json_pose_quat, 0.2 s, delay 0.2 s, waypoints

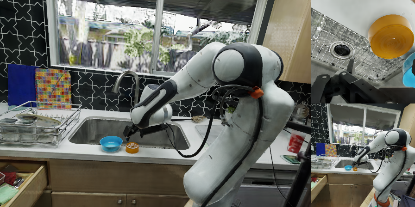R 477 -113 58, 37 -9 -93, 23 97 0, 88. Camera -100 486 513, 58 -76 -28, -77 -63 11
{"arm": {"position": [0.477, -0.113, 0.058], "rotation": [0.190, 0.116, 0.975, -0.021], "gripper": 0.088}}

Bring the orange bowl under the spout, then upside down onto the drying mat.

{"arm": {"position": [0.457, -0.089, 0.059], "rotation": [0.191, 0.091, 0.977, -0.019]}}
